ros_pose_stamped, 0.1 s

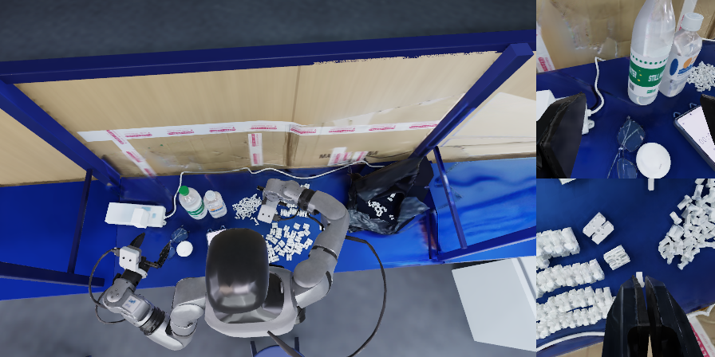R 307 -64 58, 15 10 -98, 34 93 14, 4. L 163 281 181, 89 -36 -29, -37 -93 4, 80. Camera -34 -40 1026, 40 -2 -91, -7 -100 0
right_pose: {position: {x: 0.3068, y: -0.0644, z: 0.0584}, orientation: {x: 0.180, y: 0.980, z: 0.061, w: 0.066}}
right_gripper: {position: 0.0043}
left_pose: {position: {x: 0.1626, y: 0.2812, z: 0.1812}, orientation: {x: 0.790, y: -0.138, z: 0.584, w: 0.128}}
left_gripper: {position: 0.0798}

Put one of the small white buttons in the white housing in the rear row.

right_pose: {position: {x: 0.3087, y: -0.0709, z: 0.0500}, orientation: {x: 0.038, y: 0.990, z: -0.007, w: 0.137}}
right_gripper: {position: 0.0000}
left_pose: {position: {x: 0.1626, y: 0.2812, z: 0.1813}, orientation: {x: 0.790, y: -0.139, z: 0.584, w: 0.128}}
